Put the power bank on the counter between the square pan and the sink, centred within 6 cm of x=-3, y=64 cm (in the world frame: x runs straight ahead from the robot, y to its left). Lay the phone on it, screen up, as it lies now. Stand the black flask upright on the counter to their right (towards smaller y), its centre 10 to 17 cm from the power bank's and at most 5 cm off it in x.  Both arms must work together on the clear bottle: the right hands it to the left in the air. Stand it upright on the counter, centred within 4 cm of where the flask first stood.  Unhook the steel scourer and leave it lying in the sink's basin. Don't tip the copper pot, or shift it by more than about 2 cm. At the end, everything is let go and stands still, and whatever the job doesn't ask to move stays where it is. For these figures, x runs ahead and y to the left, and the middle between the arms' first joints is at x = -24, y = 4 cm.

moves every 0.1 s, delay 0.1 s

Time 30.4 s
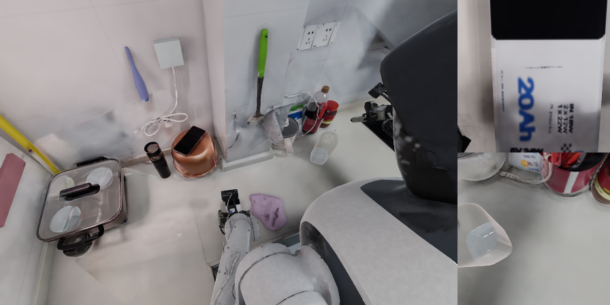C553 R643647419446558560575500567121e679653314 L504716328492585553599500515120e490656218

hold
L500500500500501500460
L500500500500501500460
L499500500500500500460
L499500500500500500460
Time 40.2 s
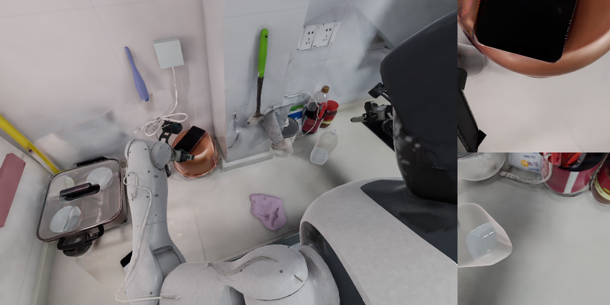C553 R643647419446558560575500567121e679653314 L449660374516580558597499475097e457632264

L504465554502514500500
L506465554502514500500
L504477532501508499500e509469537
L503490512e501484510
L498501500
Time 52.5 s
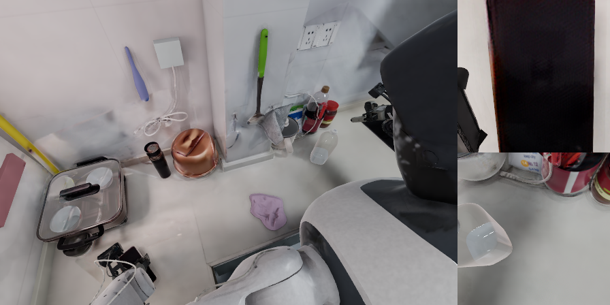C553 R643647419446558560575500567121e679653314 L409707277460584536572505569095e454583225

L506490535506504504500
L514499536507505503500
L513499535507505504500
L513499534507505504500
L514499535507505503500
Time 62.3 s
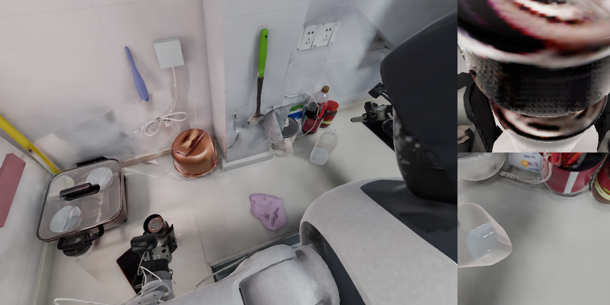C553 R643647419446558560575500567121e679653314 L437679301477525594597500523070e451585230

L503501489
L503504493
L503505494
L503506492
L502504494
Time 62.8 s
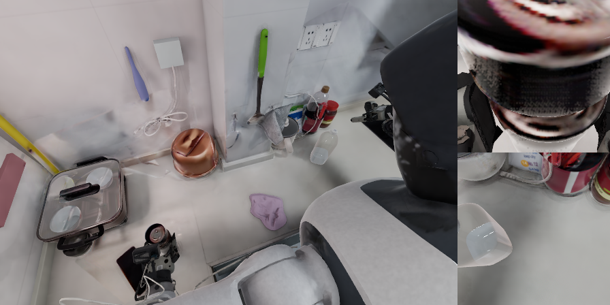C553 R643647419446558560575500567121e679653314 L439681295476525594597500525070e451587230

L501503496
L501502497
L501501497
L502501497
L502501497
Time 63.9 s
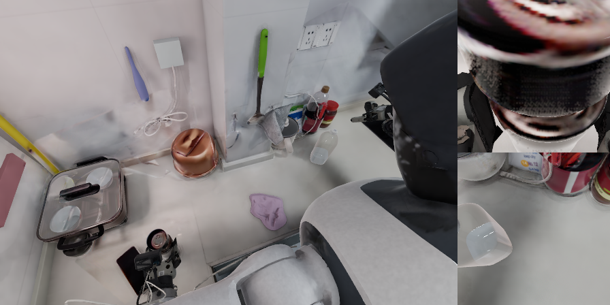C553 R643647419446558560575500567121e679654313 L440684292476524594597500525070e451589230

R495505482503501502500 L500500500500500500540
R494508476503501503500e505508465 L500500500500500500540
R493509475503501504500e508503462 L500499501500500500526
R496511478502501501500 L502484498500500500512
R496510482501501501500 L503470494500501500505
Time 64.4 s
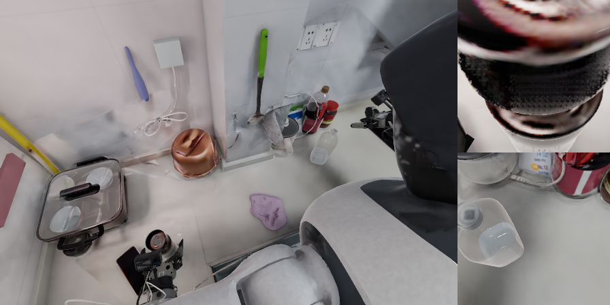C553 R640649410444552564576500566121e680657303 L441683292476524594597500525117e451588230

R496507485502500502500 L503464491
R498504490e504499482 L503475493
R498506490501501502500e504498481 L503474499499502500500
R498508487501500501500 L504468503499503499500e514465499
R497510485502500502500 L503462504499503500500e519460498
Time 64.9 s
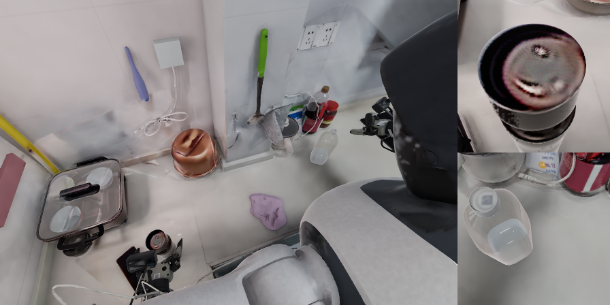C553 R638651404443548567576500565121e679659293 L442669290479526594597500522120e454574233

R498507490 L501472504
R498508490501500503500 L504474508499504501500
R498508489503500503500 L509471513498507500500
R498512487503501503500 L509465517498508501500e527464499
R498508491 L506477511499505501500e520477493
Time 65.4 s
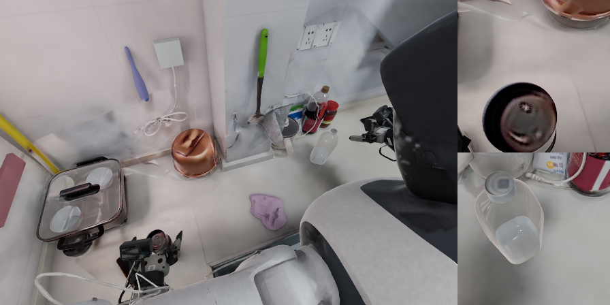C553 R637655399441543569576499565121e673662285 L445654293486529595599499515120e462558234

R498512490502500503500 L508483517499507502500
R498516487504499504500 L516489525497511501500
R499524486504500506500 L519490533497514502500
R501525488504500506500 L520494533497514501500
R501527491504500506500e486501479 L520494532497514501500
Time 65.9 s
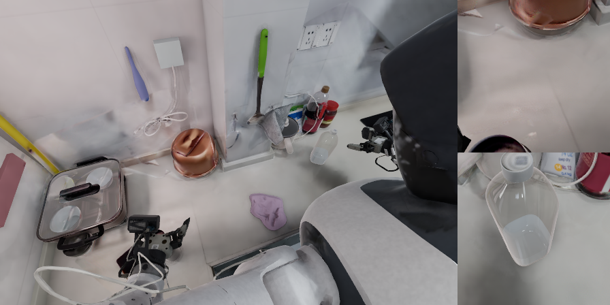C553 R636661394438534571575498566121e665665275 L452648304502533594600501497120e468550235

R501527493504500506500e493498483 L520494532497514501500
R501530494503498505500 L519494532497515502500
R502529496503498505500 L519495532497515502500
R502525499504499506500e492503497 L519495532497514502500
R502523499505500507500e507495495 L520495532497514501500
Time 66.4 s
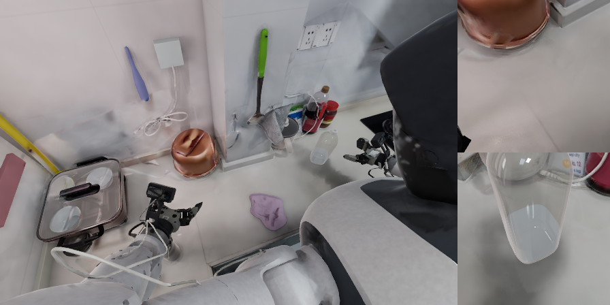C553 R637674391434522572573499568121e658667269 L462646320525540588596502472120e468549238

R501525497503499505500 L518495530497513501500e493507502
R502525496501498503500 L515496526498510501500e493508502
R501518498502499503500e513494500 L512494522499508501500
R501511498e517492499 L507497512499505500500
R500511497500499500500 L505498510500504500500
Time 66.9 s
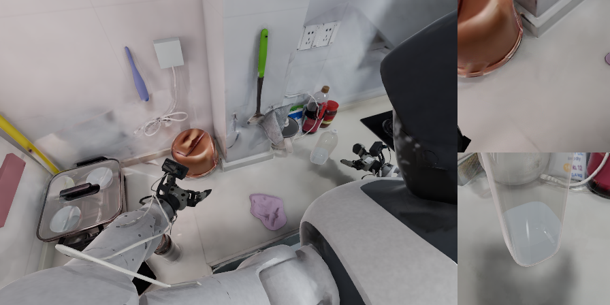C553 R637682391432511572573500569121e662665269 L470645332540545580589501455120e465552240

R500510498501499501500 L506499510499504500500
R501510499e516492502 L507498510499505500500
R500506500501499502500e521489502 L505498508500504500500
R500508497 L504499507500503501500
R500508498 L504499506
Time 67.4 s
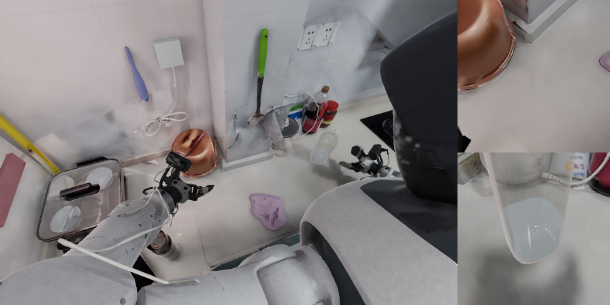C553 R637685391431508572572500570121e668662269 L473645336545546577586500449120e464553242

R500506499500500500500e517489501 L503498505499502500500
R500505499e522486502 L503499505
R500508496500498500500 L502499506500502500500
R500506497 L503499504
R501505499e511492502 L501499502
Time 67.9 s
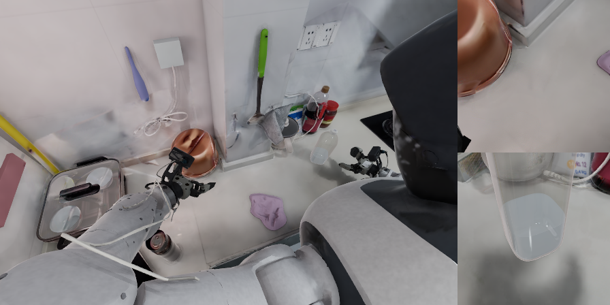C553 R637688390430507571571500570121e674658270 L474644338547547575585500447120e463554243

Re511492502
R500503498
R500502498
hold
hold
hold
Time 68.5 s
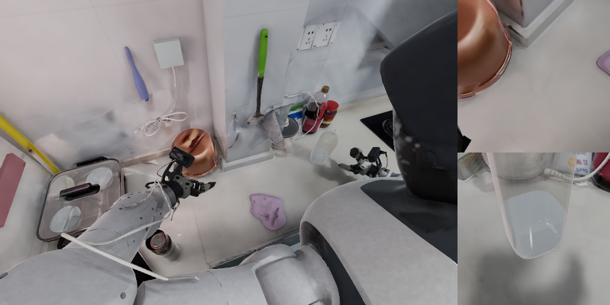C553 R637688390430506571571500570121e676657271 L474644339547547575584500447120e463554244

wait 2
R490508506501500501500
R481516512
R475516517502500502500e496510522
R475512520502500503500e497509524
R476510520
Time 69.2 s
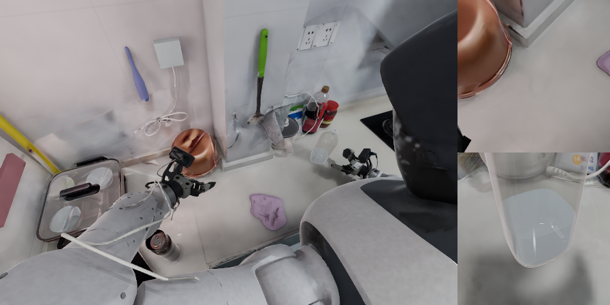C553 R631694394430505572572500570121e674660276 L474644339547547575584500446120e463554244

R480505520
R484502517
R490500510
R492500509
R492500510e500501510
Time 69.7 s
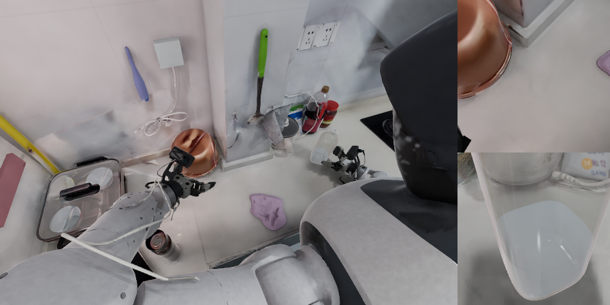C553 R623697401430504571571500570121e672663283 L474644339547547575584500446120e463554244

R492500510e501501510
R493500508
R494499507
R494499507
R495500507
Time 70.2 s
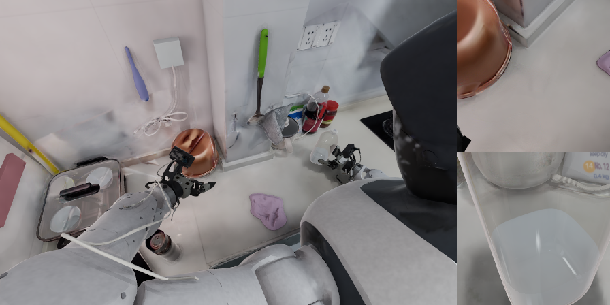C553 R620698404430504571571501570121e671664286 L474644339547547575584500446120e463554244

R495500507
R496499506
R497499504
R498499502
R499499502
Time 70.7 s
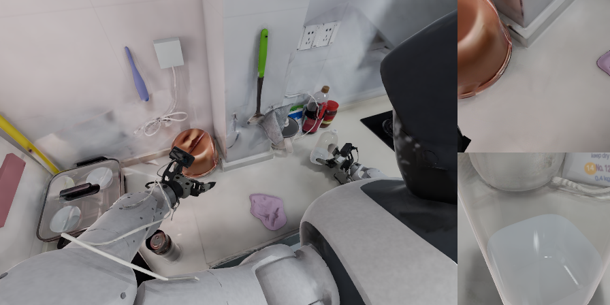C553 R619699406430504571571500570121e670665288 L474644339547547575584500446120e463554244

R499498502
R499498502
R499499501
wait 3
R500499500501500500460
R500500500501500500460
R500500500500500500460
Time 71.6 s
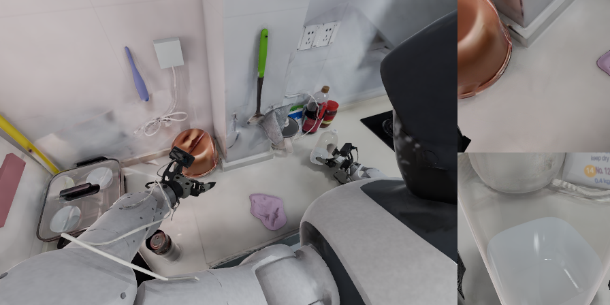C553 R619698406430503571571500570101e670665288 L474644339547547575584500446120e463554244

R500500500500500500460
R500500500500500500460
R500500500500500500460
R500500500500500500460
hold
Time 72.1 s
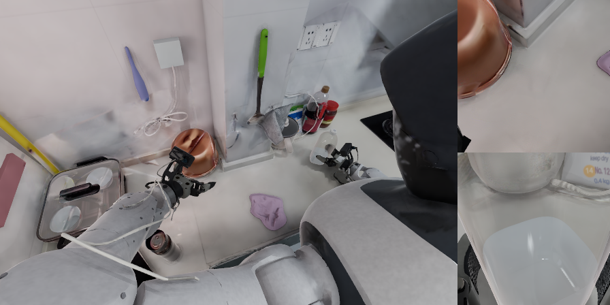C553 R619698406430503571571500570088e670665288 L474644339547547575584500446120e463554244

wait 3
R494487497500499500490 L506501503499503501500
R488473494500498500490 L511502506499505501500
R485463492501497501490 L513501507499506501500
R491473495 L509501505499504501500
R485483490501494500490 L512501507499506502500
R476487484501490500490 L517503509498508502500
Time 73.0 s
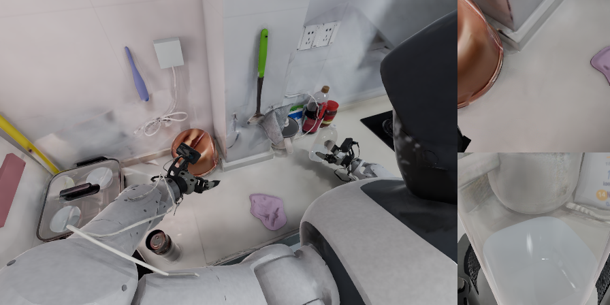C553 R613688404427504568568500573088e671664285 L479645341552549570580500440120e462555246

R481489488501493500490 L513502507499505501500
R480493488500492500490 L514502507499506501500
R474494484500489501490e510494510 L518502509498508501500
R468492482501487501490e511493514 L521502511498509502500e494507511
R468489483501487500490 L521503510499509502500e495508511
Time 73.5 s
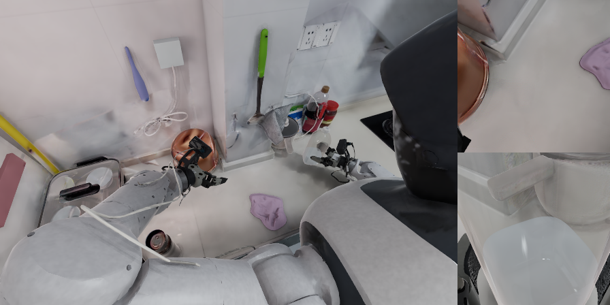C553 R601686396416504555555501584088e674662287 L487646345559553561572500430120e461556252

R468489482501487501490 L522501510500509501500
R468489483501487501490 L522502509499509501500
R468490483501487501490e507494522 L523503509498509501500
R468489483502487501490e509492525 L523503509498509501500
R468490482502486500490 L523503508499509501500
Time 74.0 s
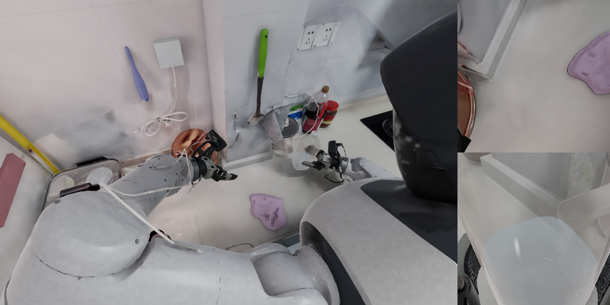C553 R585683386406504534534501594088e676661295 L498647350567555550560500420120e460558260

R468490482501486501490 L522503508500509501500e501504518
R468490484501487501490 L523502507499509501500e501505518
R468491484501488501490e499495527 L523502507499509501500
R468490484501488501490e500493530 L523502508500509501500
R470492483501487500490 L523503507500509500500
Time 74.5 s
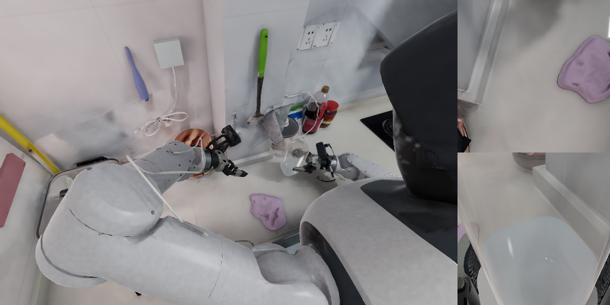C553 R568680377401504512512500599088e675660306 L510648354572557538547500412120e462559270

R469492483500487500490 L524502506500508500500
R468490484500487501490e487499527 L524502505500508500500
R470489485501489502490e489496528 L522501505500508500500
R476491488501490501490 L518502504500507500500
R481493491500492501490 L515501503500505500500
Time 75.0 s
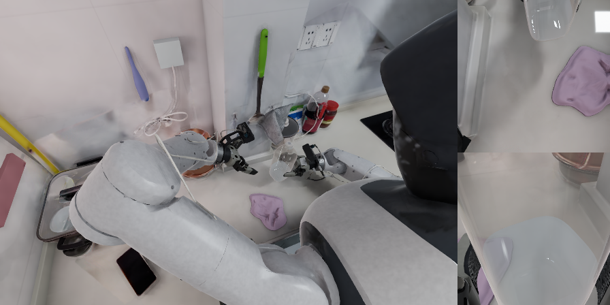C553 R553678367401504489489500599088e670659318 L521649357577557528534500406120e465559280

R488494497500496501490 L509501501
R490494497500497501490e500490518 L507500501500503500500
R489495495500496501490e501488521 L507500502
R491496495501496500490 L508500502500503500500
R493495498501497501490 L506500501
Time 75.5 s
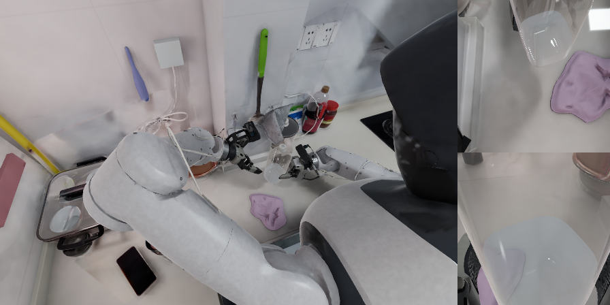C553 R547677364402504480480500598088e667657325 L525649357578558523528500404120e467560284

R494495499 L505500501
R494495499500498501490e500490515 L504500501500501499500
R494495498e502487517 L504501501500502500500
R496496499500498500490 L503501501
R496496499500498501490 L504500501500502500500
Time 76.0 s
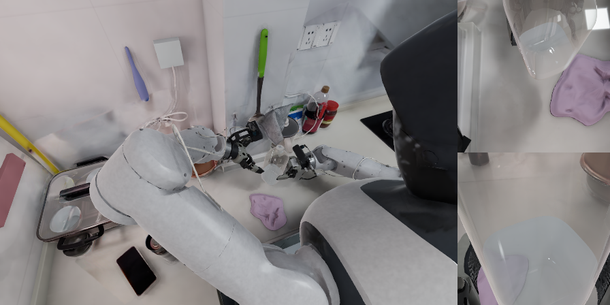C553 R544677362403504477477500597088e666654330 L528649358579558521526500403120e468560286

R496495500 L503500500
R497495500e500493508
R499496501e501493508 Le504497502
R501497501 Le504497502
R500496502
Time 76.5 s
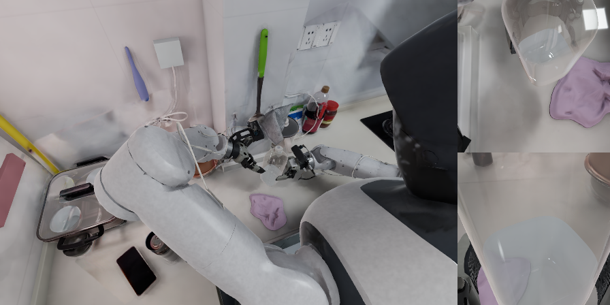C553 R543677361403504475475500597088e666653332 L529649358579558520525499403120e469560287

R500496502
R500497501
R500498500
hold
hold
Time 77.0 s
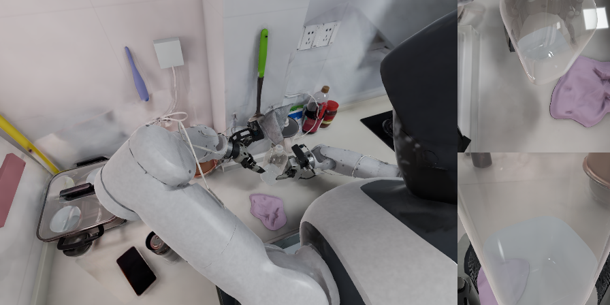C553 R543676362403504475475500597088e666653332 L528649358579558520525500403120e470560288

hold
L512508502
L524517505
L529521502
L524518502
L519514502
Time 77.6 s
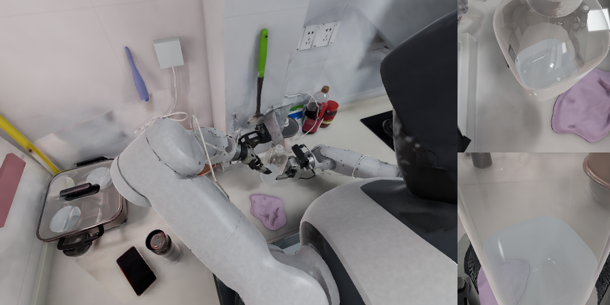C553 R543676362403503475475500597088e666653332 L537655360579558521525500403120e472561293

L511508501
L509507501e499507504
L509507502e499507505
L510507501
L508506501
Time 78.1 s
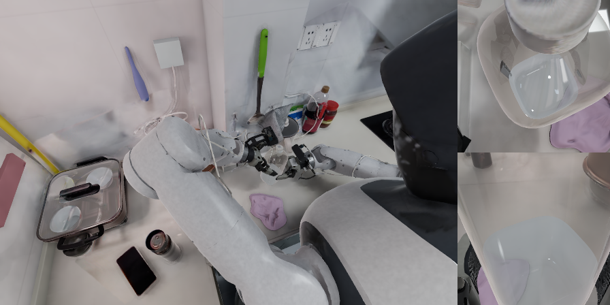C553 R543676362403503475475500597088e666653332 L542659361579558520525500403120e474564297

L507505500
L505504501
L505504501
L505504501
L505504501
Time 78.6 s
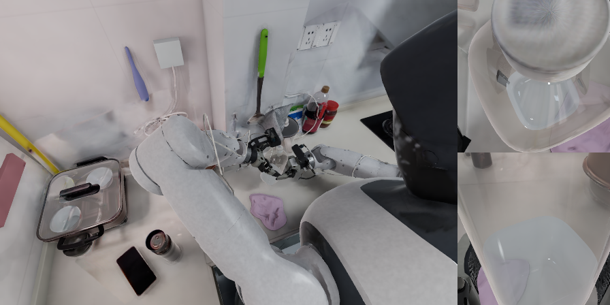C553 R543676362403503475475500597088e666653332 L545661361579558520525500403120e475565299

L504503501
L502502500
hold
hold
hold
L500501500500500500460
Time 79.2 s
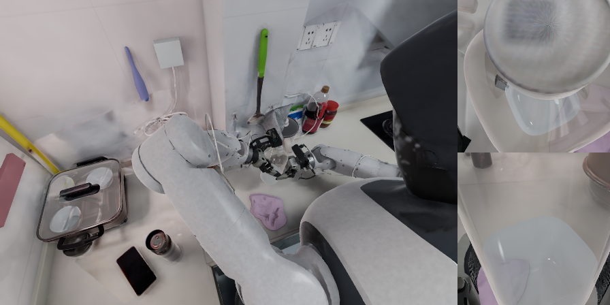C553 R543676362403503475475500597088e666653332 L546661361579558520525500403120e476566299

L500501500500500500460
L500500500500500500460
L501500499500500500460
L500500500500500500460
L500500500500500500460
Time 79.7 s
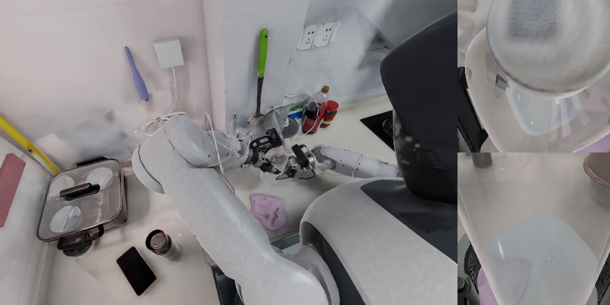C553 R543676361403504475475500597088e666653332 L546662361579558520525500403092e476566299

hold
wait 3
R500499501500500500534
R500499501500500500534 L500499500
R500500500500499500530
R500503498500499499511e502492508 L500498501
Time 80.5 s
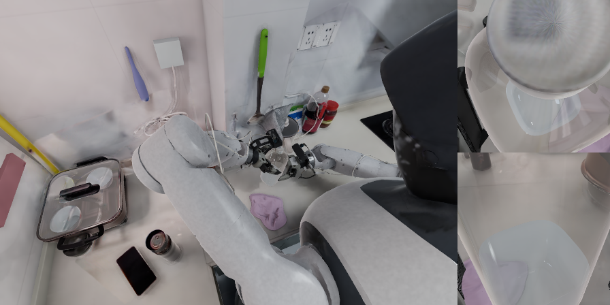C553 R543675362403503475475500597115e667652332 L546662361579558520524500403092e476566299

R507504501e507488508 L500498501
R515503504 L500498501
R517501505 L486498497501497499490
R517501504 L472498493500494499490
R517501504 L464500490500492500490
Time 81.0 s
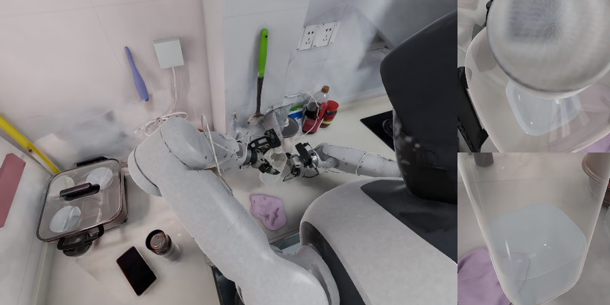C553 R547675363403503475475500597120e669649334 L543661360579557522527500404092e474566297

R517503503e511486504 L465499490500493500490
R517504503e511485505 L466499490500493500490
R518503504 L465499491500492500490e478502470
R518502506 L465499491500491500490e478504468
R517503505 L465499492500490500490
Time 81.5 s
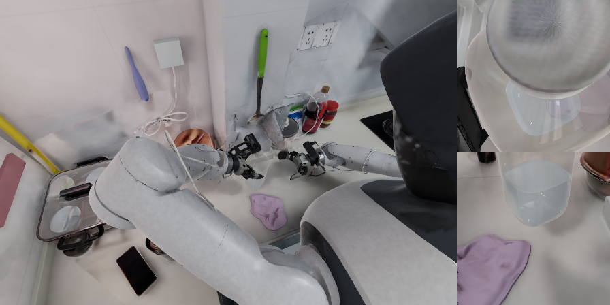C553 R555675365403503475475499597120e674644335 L525661356575558532540500408092e464565284

R517502506 L465499493500489500490
R518502506e510486503 L464499493500489500490
R518502506500502499500e511484503 L464500493500488500490
R518502507500503498500 L464500494500488500490e487507467
R517499507500503499500 L464500494500488500490e488508466
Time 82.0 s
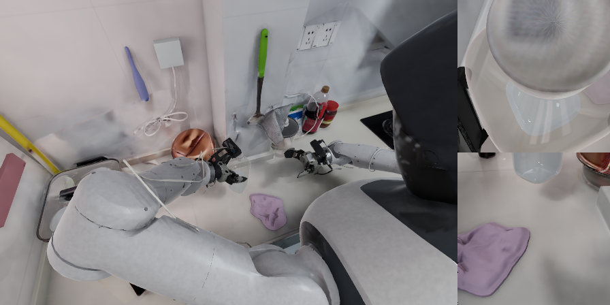C553 R563675367403504476476499597120e678639335 L507661352567558547557500418092e457566270

R516499506500503499500 L465499494500488500490
R516499506500504498500 L465499494500488500490
R517499506499504498500 L464499494500487500490
R517499506499504498500 L464500494500487500490
R516498506499505498500e512483497 L465500494501488500490e496509472
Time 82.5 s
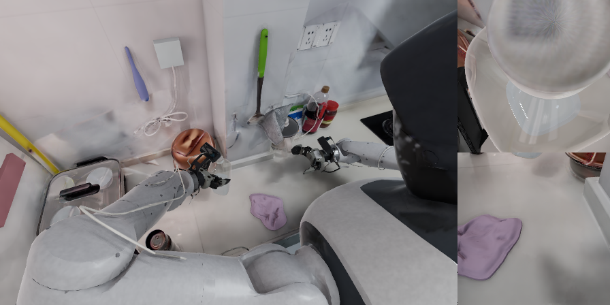C553 R571673371402506482482499598120e683634333 L489661349555558560574500432092e453568255

R516498506499506497500e512482497 L464500495501488500490e497509473
R516497507500505497500 L463499495500488500490
R515496509501506497500 L463499495500488500490
R515496509500506497500 L463500495500487500490
R516495507500506497500 L463501497500487500490
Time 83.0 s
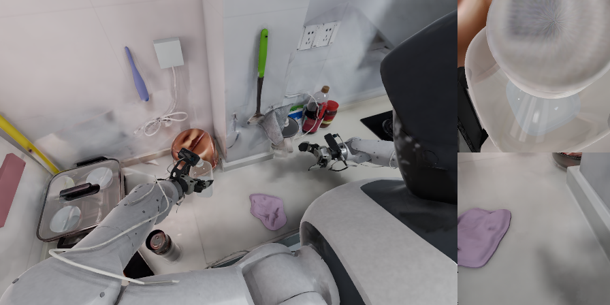C553 R577671375401510491491500600120e689627330 L471662347541558570586500450092e453570245

R516496508500506497500 L464501498500488501490e500503489
R516497507500506498500 L463502499501488501490e499505490
R516498507499506498500 L463502501501487500490
R516498506499506497500 L463504503500487500490
R516498507500506497500 L464505504500488500490
